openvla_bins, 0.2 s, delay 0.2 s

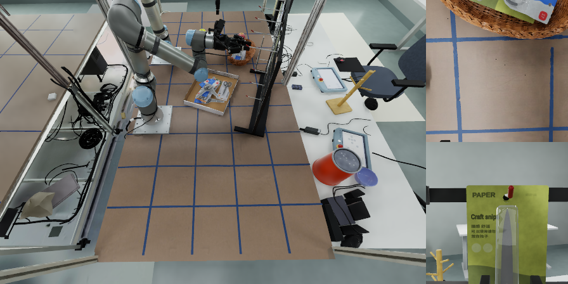R 179 -486 858, 96 23 -15, -27 84 -46, 31. L 34 -987 1281, 1 49 87, 1 87 -49, 87. Camera 997, -1 -48 -87

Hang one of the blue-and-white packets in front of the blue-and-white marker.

128 128 128 128 128 128 90 128 128 128 128 128 128 254
